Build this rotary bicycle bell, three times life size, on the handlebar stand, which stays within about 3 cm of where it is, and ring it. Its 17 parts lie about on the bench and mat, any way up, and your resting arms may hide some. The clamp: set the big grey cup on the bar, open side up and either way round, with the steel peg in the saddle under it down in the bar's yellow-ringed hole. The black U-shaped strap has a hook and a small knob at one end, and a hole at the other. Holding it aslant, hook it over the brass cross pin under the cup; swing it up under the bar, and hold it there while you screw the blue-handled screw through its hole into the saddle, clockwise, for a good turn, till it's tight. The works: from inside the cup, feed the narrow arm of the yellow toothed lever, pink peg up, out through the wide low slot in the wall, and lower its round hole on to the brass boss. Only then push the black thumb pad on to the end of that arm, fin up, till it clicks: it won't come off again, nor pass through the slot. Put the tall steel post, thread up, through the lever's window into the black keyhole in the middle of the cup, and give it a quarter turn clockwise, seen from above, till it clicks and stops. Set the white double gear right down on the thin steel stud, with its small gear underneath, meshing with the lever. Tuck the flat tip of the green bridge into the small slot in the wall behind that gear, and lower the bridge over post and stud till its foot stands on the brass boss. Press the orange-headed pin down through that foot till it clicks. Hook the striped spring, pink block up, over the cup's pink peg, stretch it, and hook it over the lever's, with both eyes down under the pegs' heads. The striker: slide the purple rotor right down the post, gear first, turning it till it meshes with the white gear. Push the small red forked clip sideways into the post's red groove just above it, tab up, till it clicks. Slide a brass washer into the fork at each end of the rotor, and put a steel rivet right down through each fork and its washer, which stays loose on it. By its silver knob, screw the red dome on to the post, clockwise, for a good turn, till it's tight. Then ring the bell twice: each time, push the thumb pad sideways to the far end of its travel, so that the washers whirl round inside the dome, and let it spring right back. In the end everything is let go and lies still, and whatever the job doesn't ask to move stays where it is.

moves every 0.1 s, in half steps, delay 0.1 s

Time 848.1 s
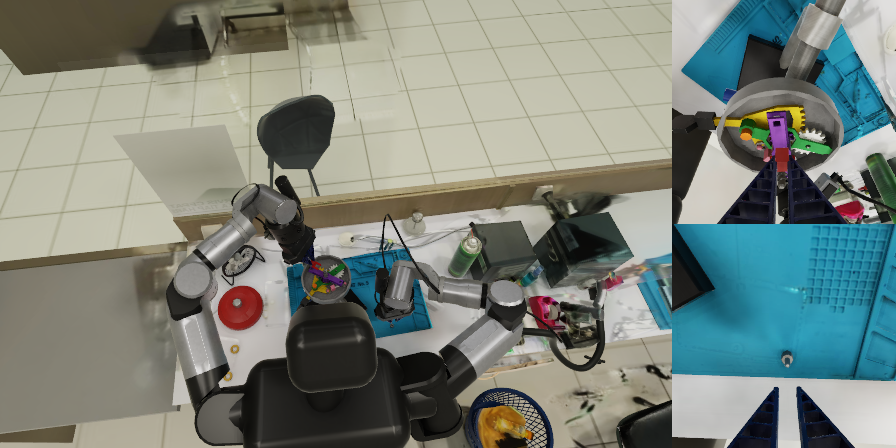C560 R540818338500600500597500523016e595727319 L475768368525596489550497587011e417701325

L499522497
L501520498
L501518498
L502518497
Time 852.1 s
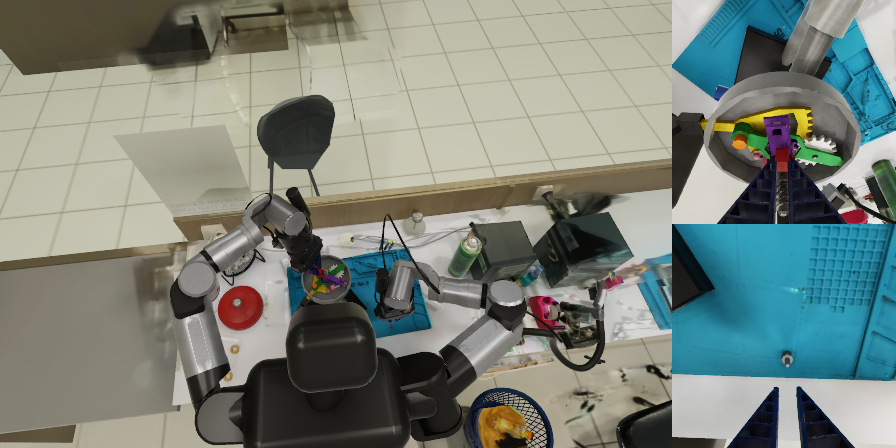C560 R540818338500600500597500523016e595727319 L479775365523597488549499587011e418703326

hold
L507500497
L511500495
L509500494
L509500494
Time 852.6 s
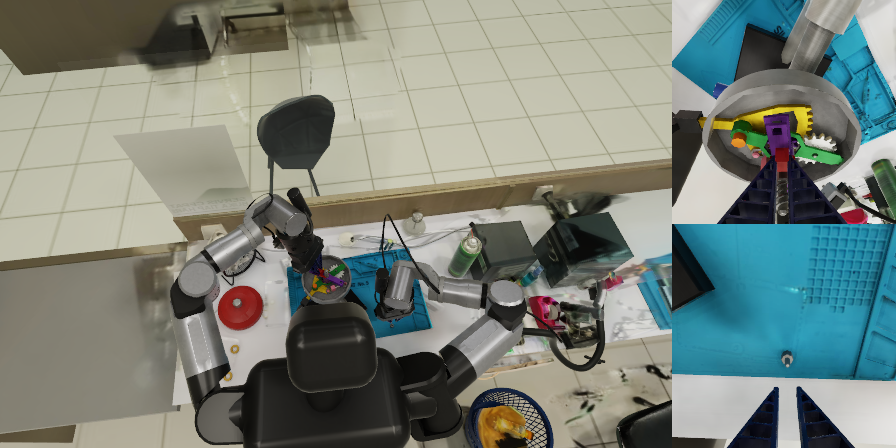C560 R540818338500600500597500523016e595727319 L481775364524597489549498587011e418703326

L512500493
L511500495
L507500497
hold
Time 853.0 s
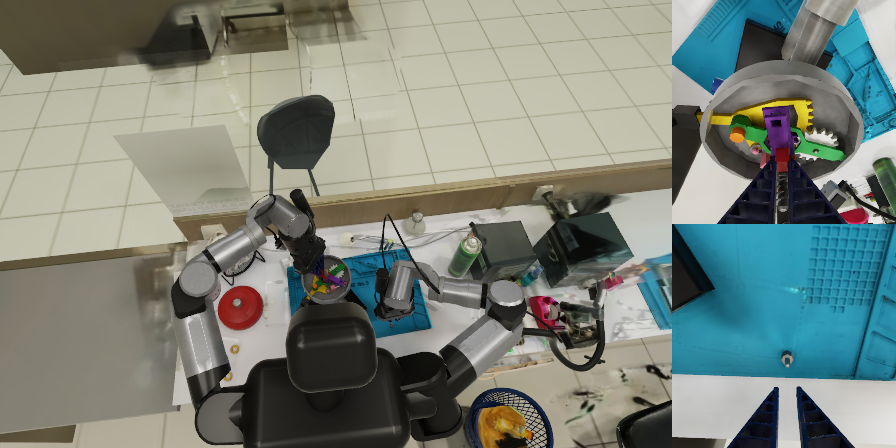C560 R540818338500600500597500523016e595727319 L482775364523597489549498587011e418703326

L500500500
L497500501
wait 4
L499500502500498500539
L499500502500498500539
L500500500500500500530
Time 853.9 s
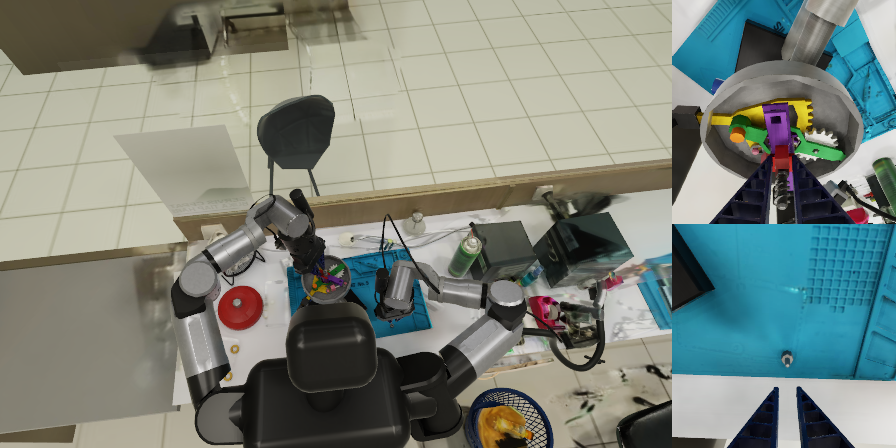C560 R540818338500600500597500523016e595727319 L482775364524597489549498587043e418703326

L500500500500500500510
hold
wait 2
L493476503
L488452504
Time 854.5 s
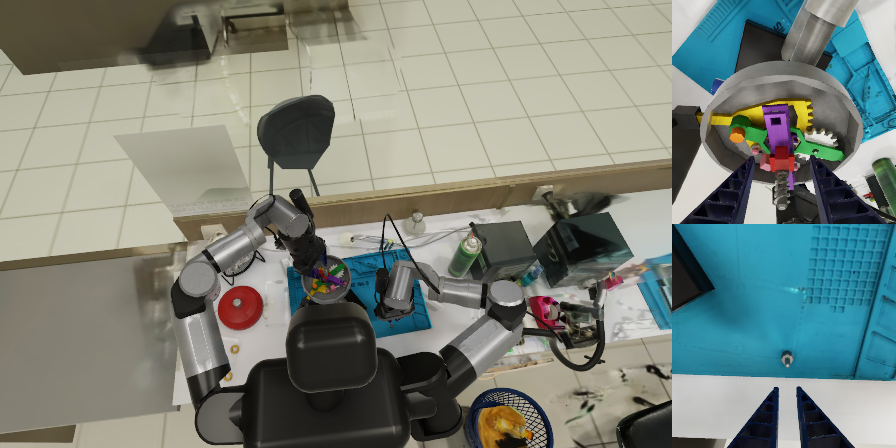C560 R540818338500600500597500523016e595727319 L481774363523596488549499587048e418702326

L493462507
L499488504
hold
hold
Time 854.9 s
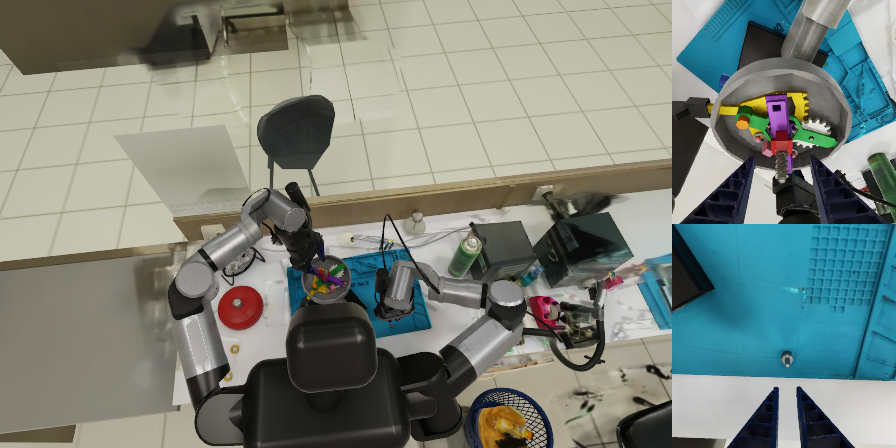C560 R540818338500600500597500523016e595727319 L480769365524597489548498588048e417700325

L471494497502502501500e478496493
L408480493507508505500e433488474
L360472489512510511500e401484457
L382480485509508511500e419488459
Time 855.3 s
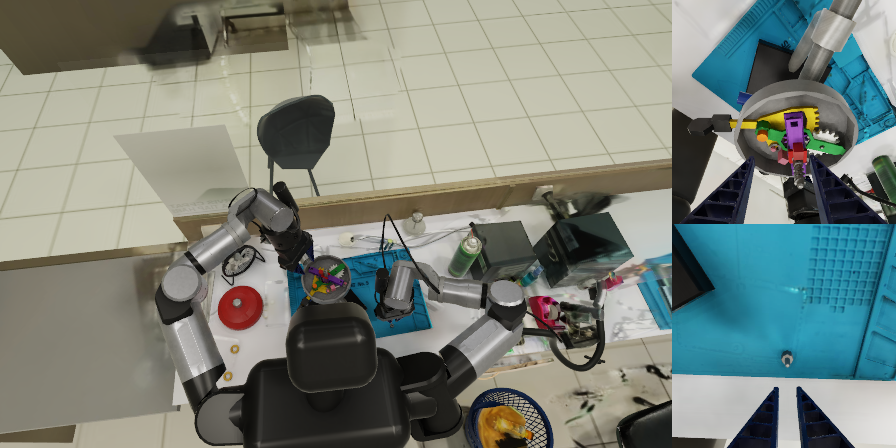C560 R540818338500600500597500523016e595727319 L463765364520598493552496585048e410698322

L450492488504504505500e465496481
L492500494
hold
hold
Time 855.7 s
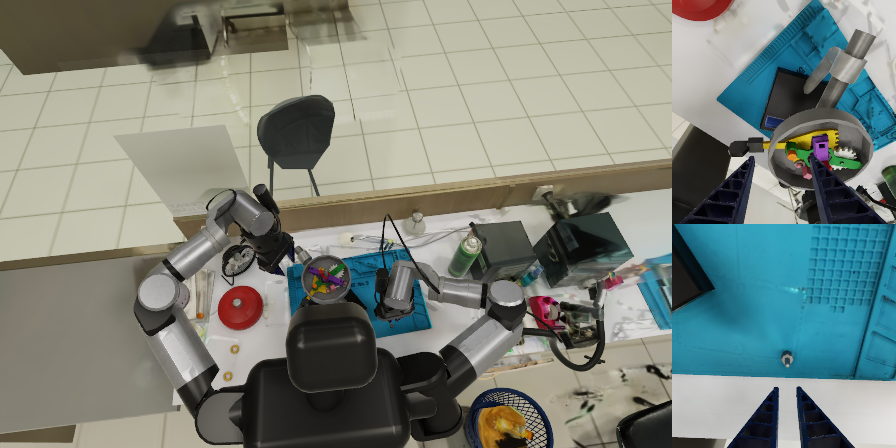C560 R540818338500600500597500523016e595727319 L457764362517598494554496584048e401698318

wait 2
L487514501e492506497
L454548503504500505500e471520490
L411594495505502511500e446536476
L379632475505506513500e426548459
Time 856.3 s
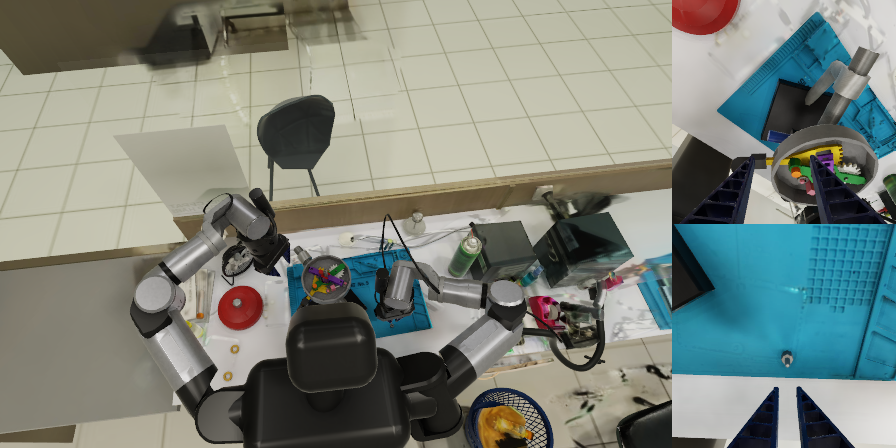C560 R540818338500600500597500523016e595727319 L445777363513599498555494584048e393703313

L358654446505510518500e414552441
L354660412503516517500e412550423
L368652381500524514500e418540410
L391632358498526511500e430528404
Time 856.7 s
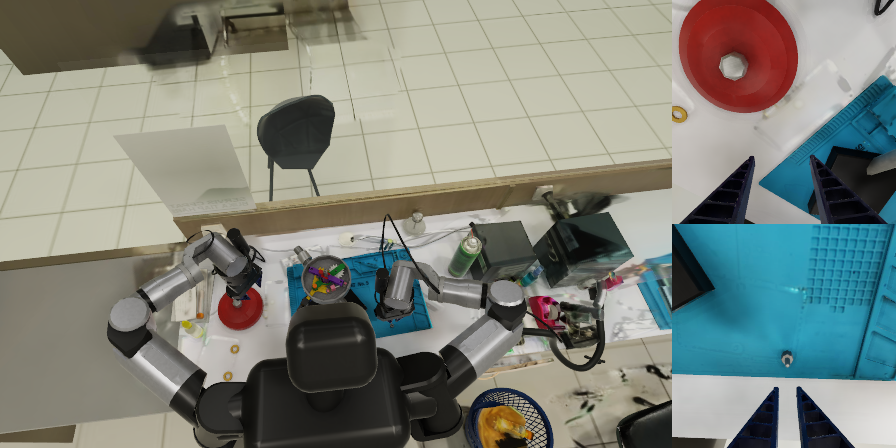C560 R540818338500600500597500523016e595727319 L416807346501600502566498575048e378710298

L423604350497526505500e445514407
L449574358496524502500e460502417
L473548384496520499500e475496437
L490526426497514498500e487496462
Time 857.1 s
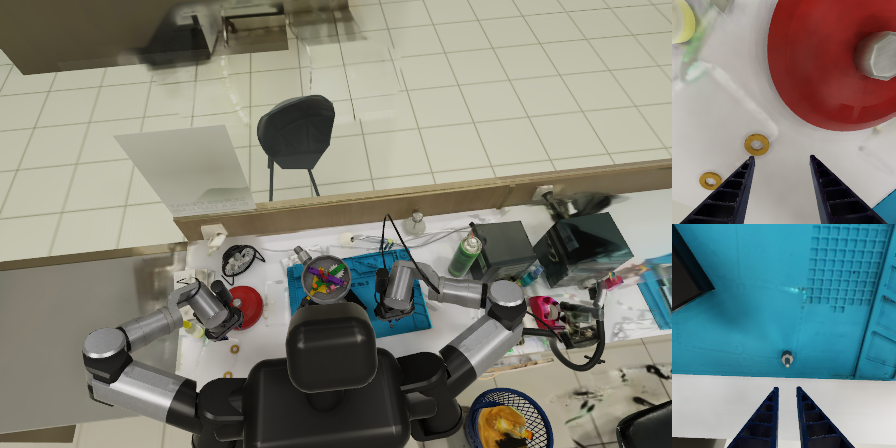C560 R540818338500600500597500523016e595727319 L405821321500600501576500564048e370712285

L498510467498506499500e496500485
L501502491
hold
hold
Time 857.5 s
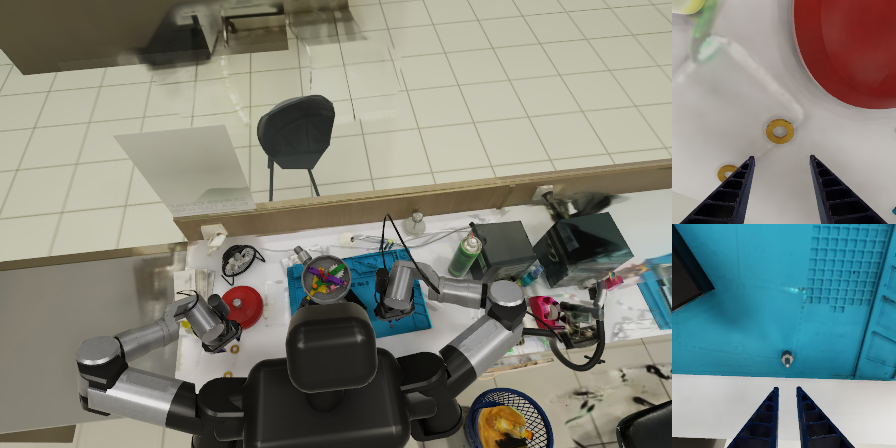C560 R540818338500600500597500523016e595727319 L406822319500600500578500563048e369712282

hold
L498518499
L499534497
L500538493
L499530494
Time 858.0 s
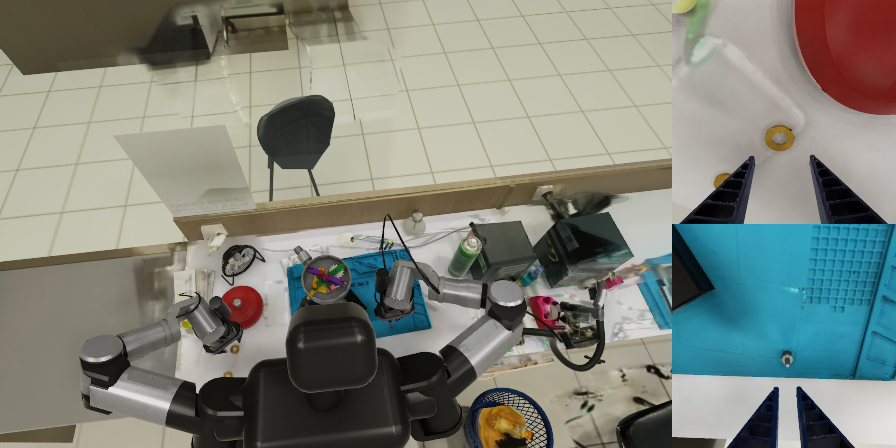C560 R540818338500600500597500523016e595727319 L405827318500600501578500563048e369714283

L499520497
L499516497
L498516499
L498516499
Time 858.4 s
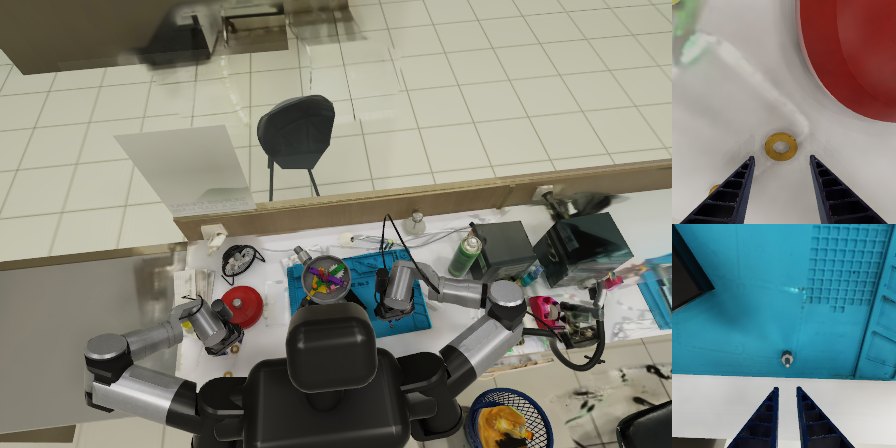C560 R540818338500600500597500523016e595727319 L405830318500600501578500563048e370716284

L500514500
L501514498
L501516498
L499512497
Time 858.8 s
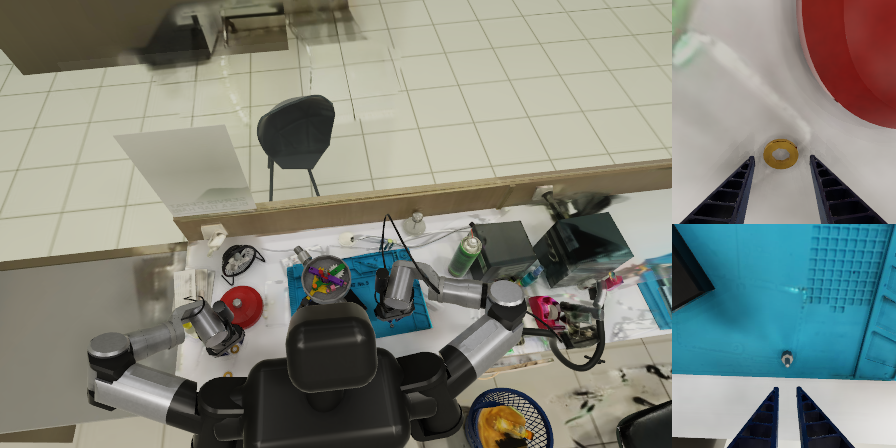C560 R540818338500600500597500523016e595727319 L406833318500600501578500563048e370718285

L498506499
L498504499
L498504499
L498504499
L498504499
L498504499
L498504499
L498504499
L498504499
L498504499
L498504499
L498504499
L498504499
L498502499
L498500499
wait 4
L498500499500500500460
L498500499502500501460
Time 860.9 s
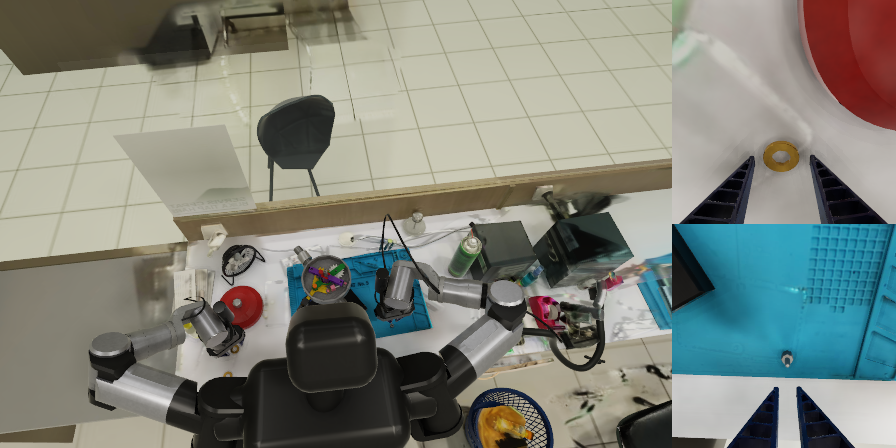C560 R540818338500600500597500523016e595727319 L405833318500600500578500563035e370718285

L502500501502500501466
L503502499500500500472
L501502498498500499472
L501500498498500499472
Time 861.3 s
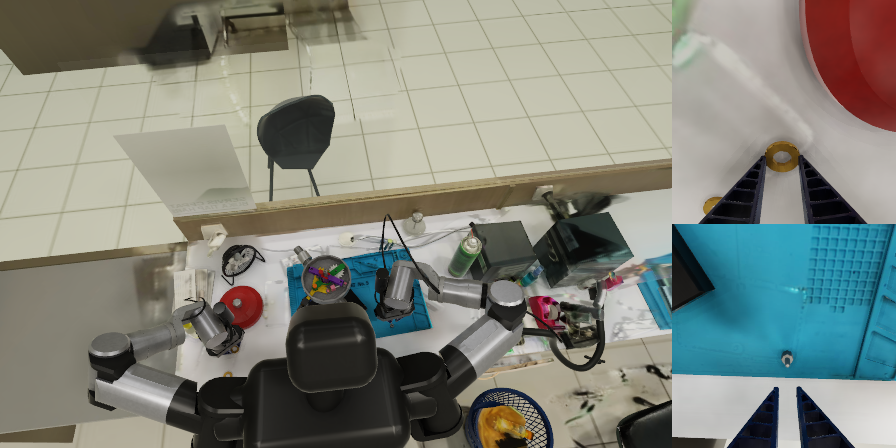C560 R540818338500600500597500523016e595727319 L405833318500600501577500563029e370718285

hold
hold
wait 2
L503464502
L508426506
